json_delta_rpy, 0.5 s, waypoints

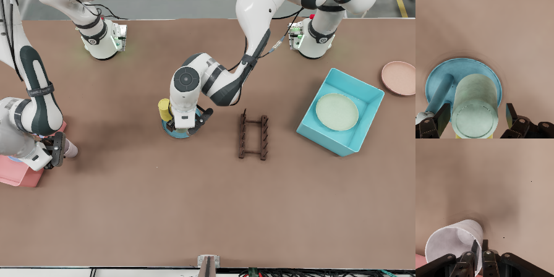R 588 -595 67, -13 -2 -99, 99 1 -13, 6. L 459 -106 124, -9 -17 -98, 77 -63 4, 74. Camera 866 22 1032, -34 -2 -94, -1 100 -2

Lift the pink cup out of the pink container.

{"right": {"position": {"x": -1.8, "y": 10.4, "z": 75.1}, "rotation": {"roll": 7.4, "pitch": 0.0, "yaw": 0.0}, "grip": 0.00}, "left": {"position": {"x": 4.9, "y": 3.5, "z": 61.7}, "rotation": {"roll": -7.8, "pitch": 0.1, "yaw": 2.0}, "grip": 1.00}}
